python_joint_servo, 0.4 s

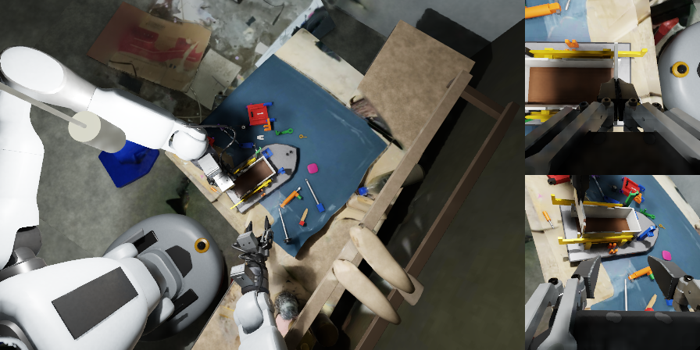R joints 50 47 -126 120 60 3 18, 435 -61 167, 47 59 -66, 88 -27 39, 59. L joints -35 -45 99 -100 -53 14 29, 422 92 98, 1 -49 -87, -100 0 -2, 4. Camera 463 -40 1087, 8 11 -99, 81 -59 0
right.servo_j([0.881, 0.819, -2.202, 2.096, 1.053, 0.051, 0.316])
right.gripper.move(0.059)
left.servo_j([-0.607, -0.781, 1.736, -1.753, -0.933, 0.250, 0.509])
left.gripper.move(0.004)

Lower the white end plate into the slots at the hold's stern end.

right.servo_j([0.809, 0.761, -2.165, 2.039, 1.207, 0.130, 0.242])
left.servo_j([-0.603, -0.780, 1.726, -1.751, -0.928, 0.257, 0.517])
left.gripper.move(0.000)
